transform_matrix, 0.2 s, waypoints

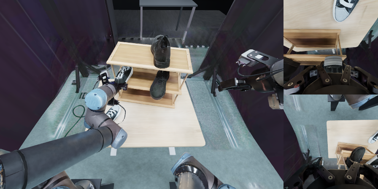R 369 -357 406, 47 2 -88, 0 100 2, 88. L 577 145 223, 83 -14 -54, 17 98 0, 66. Camera 81 10 746, 61 -1 -79, -1 -100 1
right matrix: -0.882 -0.001 0.472 0.369 0.011 1.000 0.022 -0.357 -0.472 0.025 -0.881 0.406; gripper: 0.088
left matrix: -0.536 0.173 0.826 0.577 0.096 0.985 -0.144 0.145 -0.839 0.002 -0.544 0.223; gripper: 0.066

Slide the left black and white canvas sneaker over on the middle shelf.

left matrix: -0.536 0.173 0.826 0.566 0.096 0.985 -0.144 0.147 -0.839 0.002 -0.544 0.229; gripper: 0.079
